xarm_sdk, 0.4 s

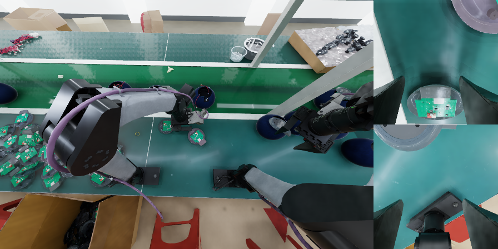R 151 -383 758, 14 -14 -98, -71 -71 0, 76. L 261 54 604, 0 -18 -98, -100 0 0, 70. Camera 35 1 1145, 39 1 -92, 3 -100 0
right.set_servo_cartesian([150.5, -383.1, 758.4, 179.9, -11.2, -45.0])
right.set_gripper_position(738)
left.set_servo_cartesian([260.6, 53.9, 604.0, 179.9, -10.2, -89.8])
left.set_gripper_position(679)

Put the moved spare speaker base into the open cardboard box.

right.set_servo_cartesian([150.6, -383.1, 758.5, 179.9, -11.3, -45.0])
right.set_gripper_position(747)
left.set_servo_cartesian([255.8, 63.7, 598.4, 178.9, -9.2, -88.2])
left.set_gripper_position(611)
